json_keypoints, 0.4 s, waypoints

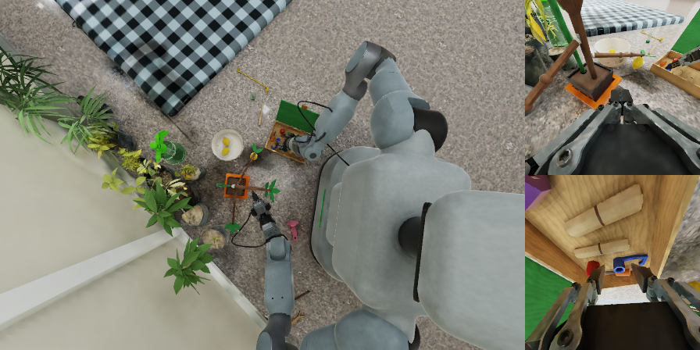R 252 -301 25, 44 -23 -87, 46 89 0, 49. L 340 -26 117, 49 -71 -50, -82 -57 0, 0. Camera 286 -44 1251, 2 -6 -100, -99 -15 -1
{"right": {"points": [198.9, -273.0, 128.9, 235.7, -331.6, 24.9, 267.8, -270.3, 24.7]}, "left": {"points": [281.2, 59.6, 177.1, 332.2, -31.4, 116.9, 348.6, -19.9, 116.8]}}

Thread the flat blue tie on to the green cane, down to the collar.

{"right": {"points": [200.4, -272.2, 128.7, 241.8, -322.5, 24.9, 265.2, -277.9, 24.8]}, "left": {"points": [281.3, 59.5, 177.3, 332.3, -31.5, 117.1, 348.7, -20.0, 117.0]}}
